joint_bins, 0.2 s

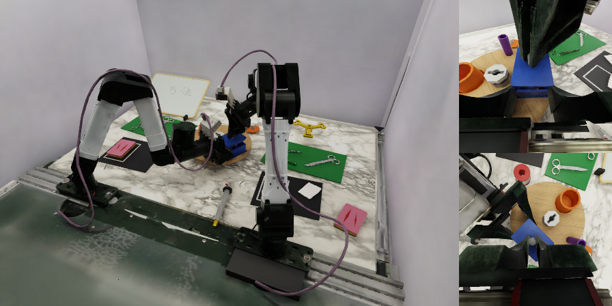R joints 23 117 94 -55 -48 -78, 351 -47 111, -17 73 -66, 97 25 3, 16. L joints -54 121 38 75 -23 -3, 329 -37 51, 85 -51 -13, -51 -86 1, 66. Camera -473 -370 673, 75 29 -59, 37 -93 0

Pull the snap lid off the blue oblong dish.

128 128 128 128 128 128 29 128 128 128 128 128 128 176
